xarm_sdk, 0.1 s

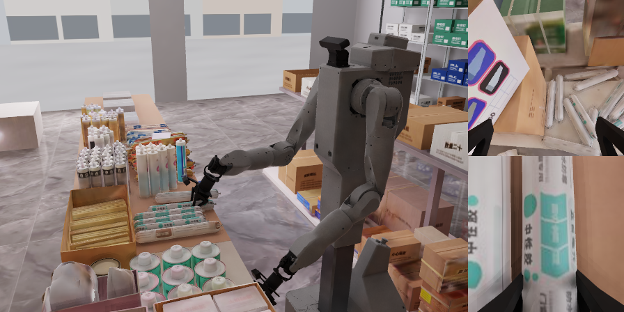R 764 -17 27, 54 -6 -84, -10 -100 1, 40. L 592 302 -298, 77 12 -62, 1 -99 -17, 89. Base. Camera 1144 1632 874, -31 -89 -34, -95 33 0
right.set_servo_cartesian([764.0, -17.1, 27.4, 179.6, -32.7, -5.3])
right.set_gripper_position(381)
left.set_servo_cartesian([591.7, 301.9, -297.8, -165.1, -49.7, -10.7])
left.set_gripper_position(844)
base.move(0.0, 0.0, 0.0)

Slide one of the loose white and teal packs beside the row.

right.set_servo_cartesian([784.5, -14.3, 26.6, 180.7, -32.4, -5.1])
right.set_gripper_position(348)
left.set_servo_cartesian([591.9, 301.9, -297.6, -165.1, -49.7, -10.7])
base.move(-0.2, -0.3, 0.0)
